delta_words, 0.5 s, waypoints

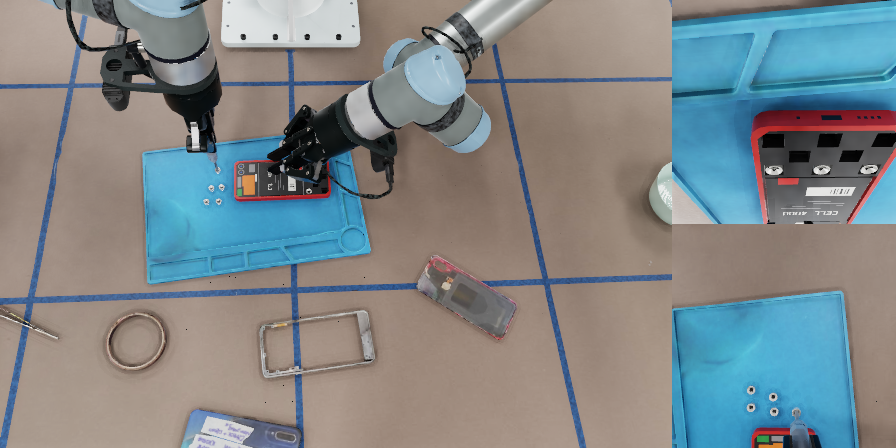R -157 694 443, 0 100 0, -6 0 100, 15. L -58 767 454, -72 70 -4, 6 0 -100, 22. Camera 805, 5 91 41, 100 -5 0

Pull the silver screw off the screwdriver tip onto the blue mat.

R tipaway 0 close 15 L left 93 down 3 near 9 tipaway 0
